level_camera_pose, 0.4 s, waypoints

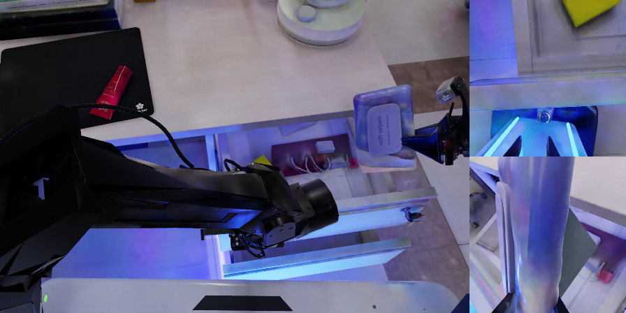R 312 562 360, -77 55 33, 59 41 69, 23. L 31 624 208, -6 96 27, 100 3 9, 15. Camera 616, 0 87 50, 100 0 0
R578640340423555533559541569023 L508656302494596527600503509015

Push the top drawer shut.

R578640340423555533559541569000 L509668301495595530600503508012
